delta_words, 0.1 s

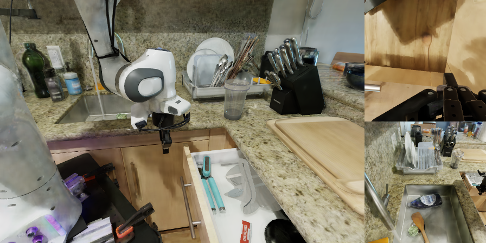R -62 402 531, 1 100 0, -25 0 97, 0. Camera 531, 0 47 88, 100 0 0

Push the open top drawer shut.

R right 13 down 41 near 1 cw 3
